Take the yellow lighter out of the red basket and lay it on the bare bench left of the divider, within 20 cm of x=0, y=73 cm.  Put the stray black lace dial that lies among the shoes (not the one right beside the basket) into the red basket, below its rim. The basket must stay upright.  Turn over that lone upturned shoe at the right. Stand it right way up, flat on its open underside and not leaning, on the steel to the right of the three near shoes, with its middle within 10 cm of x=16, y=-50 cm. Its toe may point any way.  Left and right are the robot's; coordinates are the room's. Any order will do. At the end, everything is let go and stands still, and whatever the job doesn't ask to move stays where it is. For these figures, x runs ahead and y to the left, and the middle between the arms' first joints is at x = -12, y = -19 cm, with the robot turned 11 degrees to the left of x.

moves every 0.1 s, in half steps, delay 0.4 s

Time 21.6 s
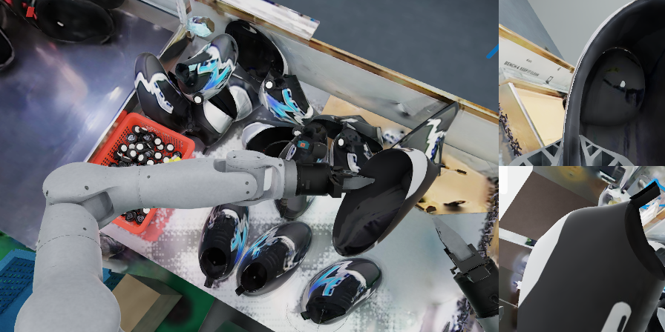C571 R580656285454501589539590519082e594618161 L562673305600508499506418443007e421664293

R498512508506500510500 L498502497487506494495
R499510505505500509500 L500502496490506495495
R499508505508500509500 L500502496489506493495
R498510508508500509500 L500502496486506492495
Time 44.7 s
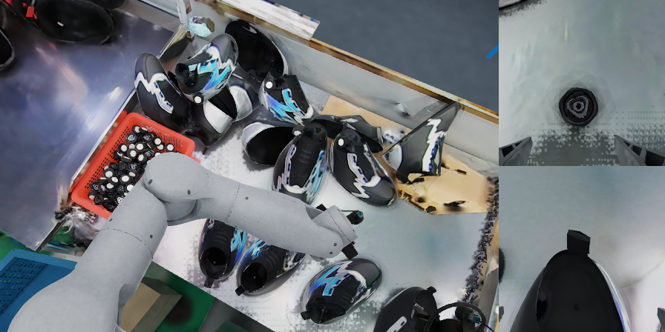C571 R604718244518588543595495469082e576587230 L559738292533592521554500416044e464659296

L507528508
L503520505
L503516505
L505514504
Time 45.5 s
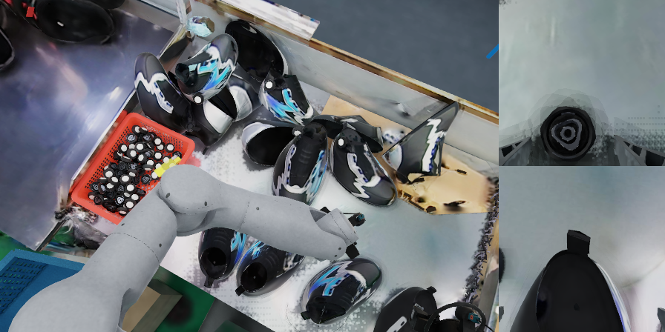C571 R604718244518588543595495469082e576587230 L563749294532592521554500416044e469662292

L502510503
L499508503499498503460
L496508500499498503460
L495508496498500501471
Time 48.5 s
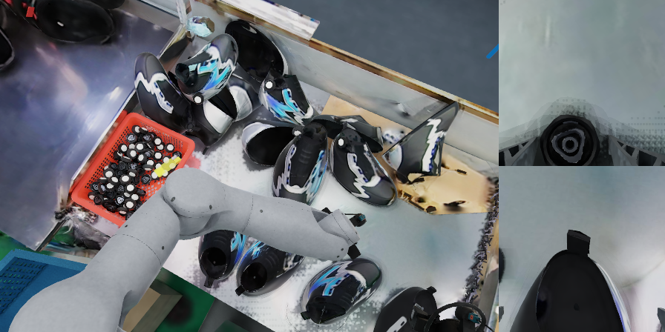C571 R604718244518588543595495469082e576587230 L564751293532592520554500416038e470663291

L498502501
L498502501
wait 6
L499500503
L499500503500500500463
L499500503500500500463
L502500499500500500474
L502500499500500500474
L502500499500500500474
hold
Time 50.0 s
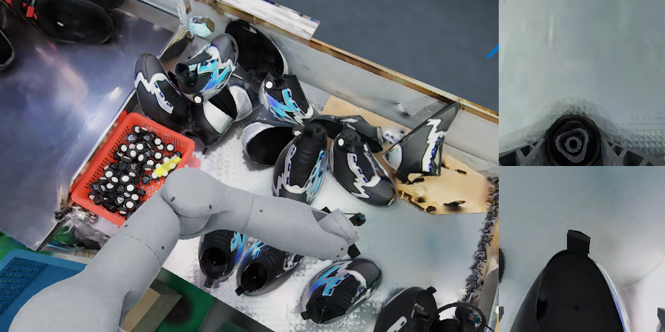C571 R604718244518588543595495469082e576587230 L563751294532592521555500416028e470663291

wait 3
L502496499
L502492499
L502492499
L503492501
L504492502
L505492504
L505492504
L507492503
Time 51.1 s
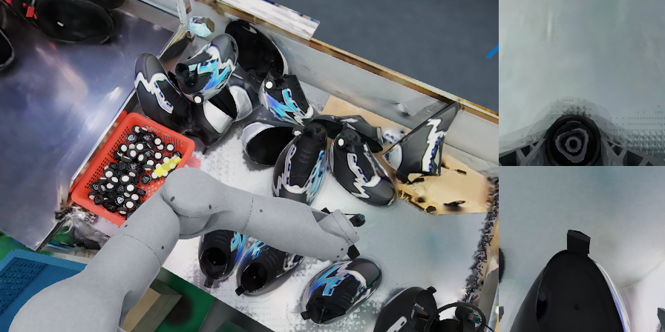C571 R604718244518588543595495469082e576587230 L563751293531593520555500416028e470663291

L507494503
L504496502
hold
hold
hold
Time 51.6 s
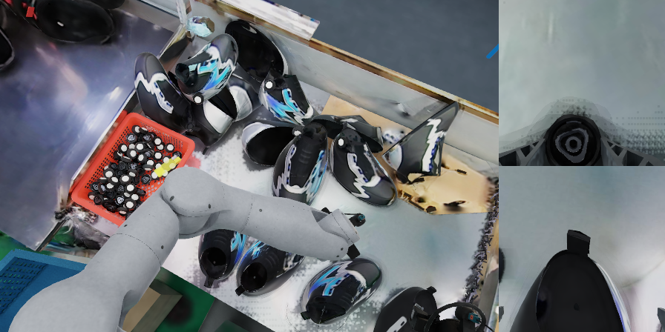C571 R604718244518588543595495469082e576587230 L563750293531593521555500416028e470662291

hold
L497454499
L490408499
L491384505
L490386506
L489386504
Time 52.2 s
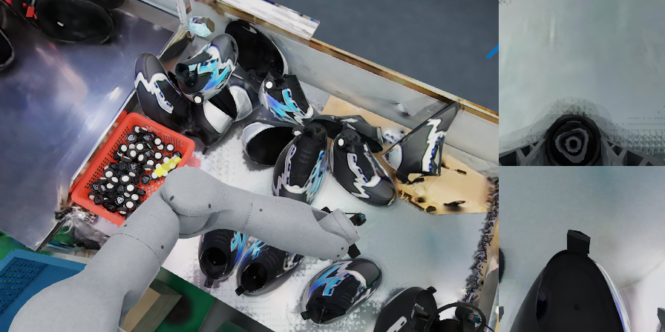C571 R604718244518588543595495469082e576587230 L563748293531593521555500416028e469661292

L489384504
L494430506
L501476506
L497502502
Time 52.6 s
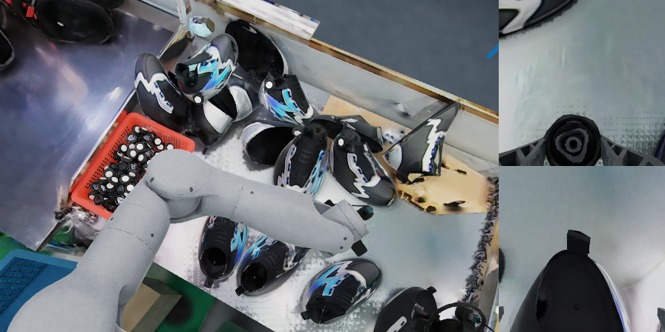C571 R604718244518588543595495469082e576587230 L560724293531593520555500416028e465654298

L497502502
L497502502
L497502502
L497502502
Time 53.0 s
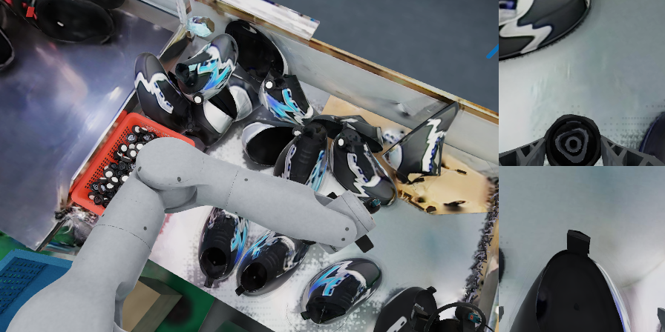C571 R604718244518588543595495469082e576587230 L560715293532592521555500416028e464650300

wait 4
L496502505e497500502
L485504518503498501490e485498507
L472506538e471494510
L454508558503494501490e454490516
L434510577505490501490e439486518
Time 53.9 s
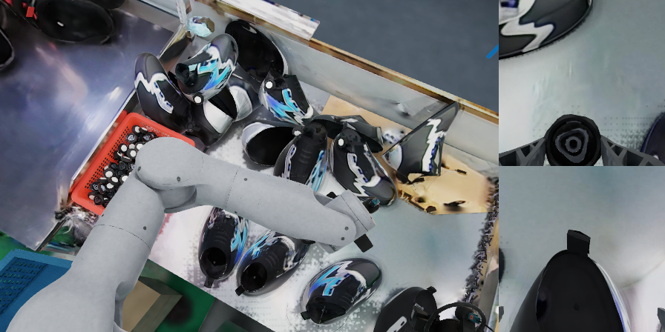C571 R604718244518588543595495469082e576587230 L559715294532593521555500416028e462649301

L417512587507490503490e424484518
L401510595508490505490e412480516
L383508601508488505490e401476511
L368506598508486505490e390472503
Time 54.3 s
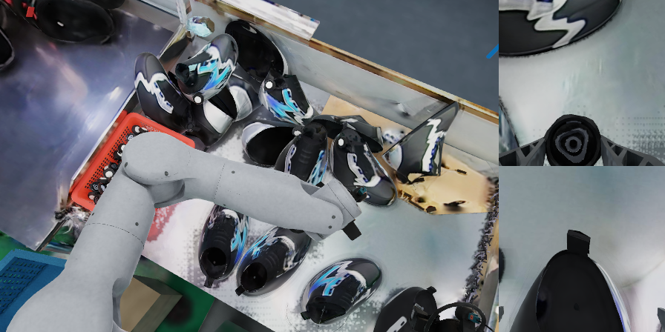C571 R604718244518588543595495469082e576587230 L551717304530592524557502418028e454648303

L352504592506484506490e381468492
L341502582503484505490e376466481
L332498571503484505490e374464469
L324496557503482505490e374462454
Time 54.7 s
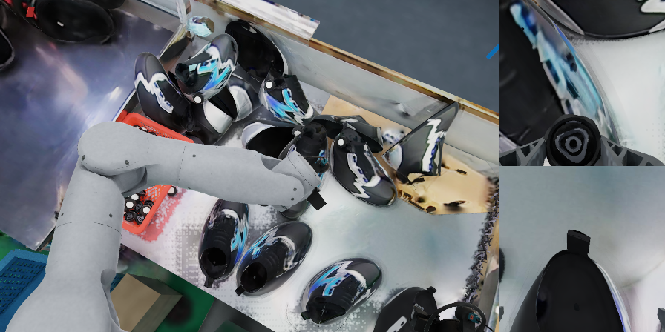C571 R604718244518588543595495469082e576587230 L528719323525592531563508423028e435643305

L324494538500480504490e378464441
L326492521498480504490e384466428
L333490505498480501490e392468414
L341488488497480499490e401470406
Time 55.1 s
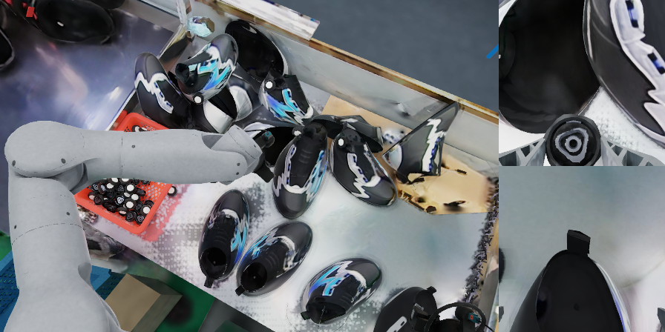C571 R604718244518588543595495469082e576587230 L500719336520592535570512429028e414637300

L353490474495480499490e413474398
L368490463495480499490e427478395
L383490454495480496490e439482392
L401492448494482494490e451486392
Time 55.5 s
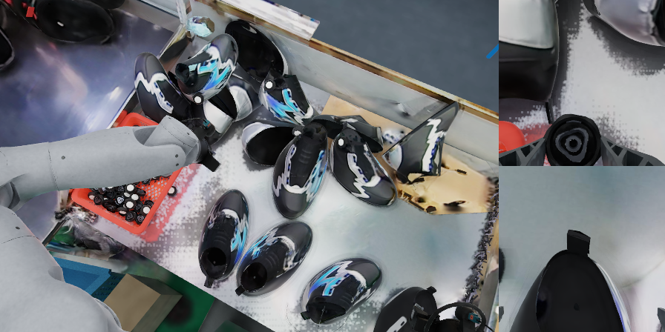C571 R604718244518588543595495469082e576587230 L462717339513593535579512440028e390630283

L417492447496482493490e463492396
L432492450498482492490e473494404
L447494450496486493490e481496414
L460494457497488495490e489498427
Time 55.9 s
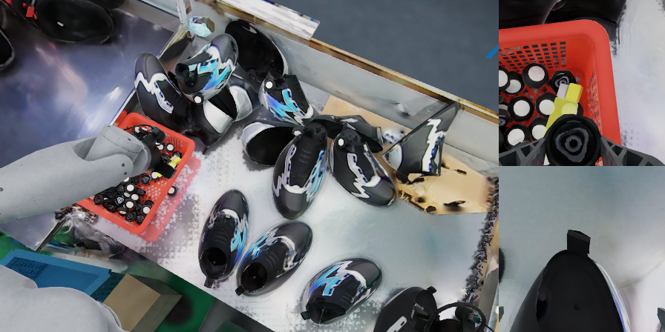C571 R604718244518588543595495469082e576587230 L439716330511594533586507450028e377626263

L470494466499490494490e493498441
L480496475499492494490e496500455
L488498484e499500475
L497500495e499500491
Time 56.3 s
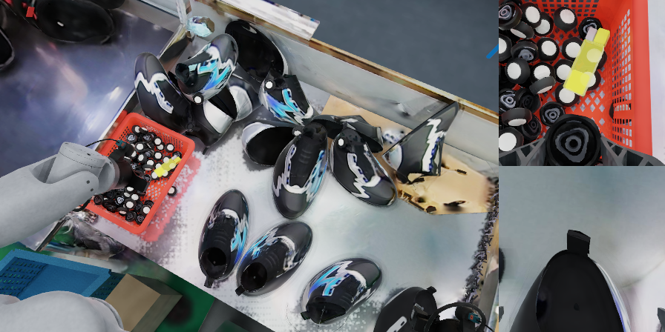C571 R604718244518588543595495469082e576587230 L427714320512594532591502459028e372625246

hold
hold
hold
hold
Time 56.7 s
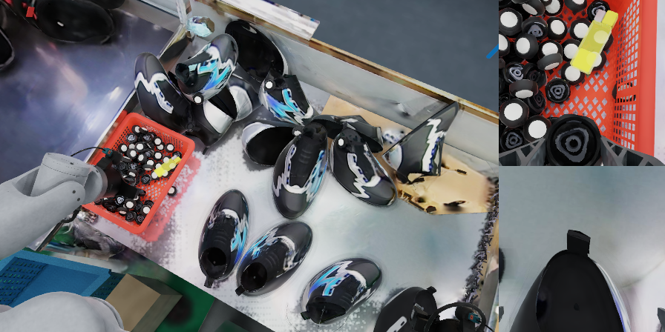C571 R604718244518588543595495469082e576587230 L425714316513594532593500462028e371625240

L507528508500508500490
L515556514500516500490
L518568510498518501490
L515570510498516501490
L515572510498516501490
L510556505498512501490
L507556503498508501490
